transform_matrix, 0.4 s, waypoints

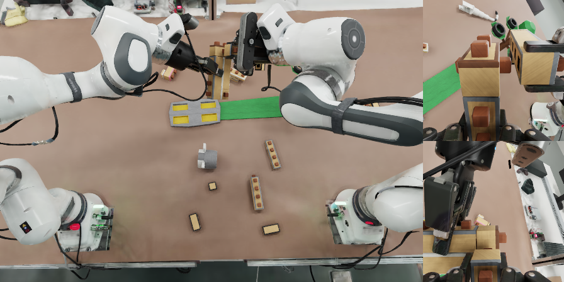R 403 -40 443, 49 57 -66, 83 -7 56, 32. L 372 5 379, 4 -75 -67, -49 -60 64, 31. Camera -94 18 1032, 35 1 -94, -1 -100 -1
right matrix: -0.274 0.825 0.494 0.403 0.822 -0.066 0.566 -0.040 0.499 0.561 -0.660 0.443; gripper: 0.032
left matrix: 0.870 -0.491 0.043 0.372 -0.300 -0.596 -0.745 0.005 0.392 0.635 -0.666 0.379; gripper: 0.031

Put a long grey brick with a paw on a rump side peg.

right matrix: -0.267 0.823 0.502 0.404 0.824 -0.075 0.562 -0.037 0.500 0.564 -0.657 0.442; gripper: 0.000
left matrix: 0.868 -0.495 0.046 0.373 -0.300 -0.596 -0.745 0.004 0.396 0.632 -0.666 0.379; gripper: 0.000
